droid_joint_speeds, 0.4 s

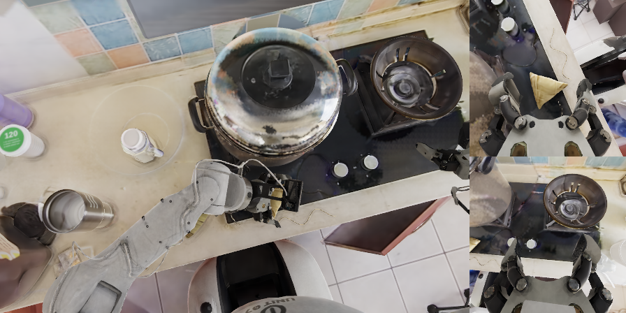R joints -118 -59 148 -129 -27 -19 64, 332 -476 209, 82 7 -57, 9 -100 0, 104. L joints -140 70 158 -93 52 -50 -39, 286 -112 73, -22 -69 -69, -92 39 -10, 111. Camera 248 24 863, 23 -6 -97, -24 -97 0

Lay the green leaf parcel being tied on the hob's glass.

[0.00, 0.00, 0.00, 0.00, 0.00, 0.00, 0.00, 0.13, 0.33, -0.49, -0.17, -0.51, 0.06, 0.55, -0.01, 0.00]
